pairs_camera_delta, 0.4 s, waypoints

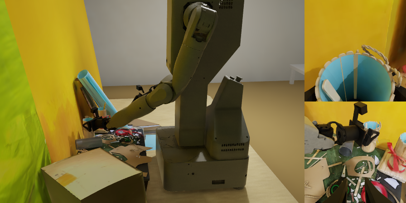R -127 26 2156, -84 49 -24, -43 -31 85, 23. L -415 142 2134, -82 3 57, 54 -29 79, 66. Base. Camera 979, 0 -94 -34

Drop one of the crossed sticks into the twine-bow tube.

R: position x=+0 y=+0 z=+0 grip=+1 | L: position x=-1 y=+9 z=+2 rotation rx=+0.1 ry=+0.1 rz=-0.4 grip=-40 | base forward=+0 left=+0 turn_left=+0.0
